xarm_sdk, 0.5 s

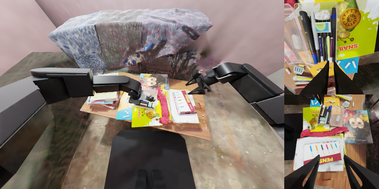R 497 -239 167, 3 58 -81, 100 -6 0, 63. L 454 79 71, 0 -1 -100, -97 24 0, 12. Base. Camera 217 23 572, 51 4 -86, 2 -100 -4
right.set_servo_cartesian([497.2, -238.6, 167.5, 179.9, -35.6, 86.8])
right.set_gripper_position(535)
left.set_servo_cartesian([454.4, 78.8, 70.5, -179.9, -0.3, -103.8])
left.set_gripper_position(102)
base.move(0.0, 0.0, 0.0)

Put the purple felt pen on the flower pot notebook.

right.set_servo_cartesian([497.2, -238.5, 167.5, 179.9, -35.6, 86.8])
right.set_gripper_position(533)
left.set_servo_cartesian([452.9, 73.8, 66.0, -179.5, -0.5, -104.6])
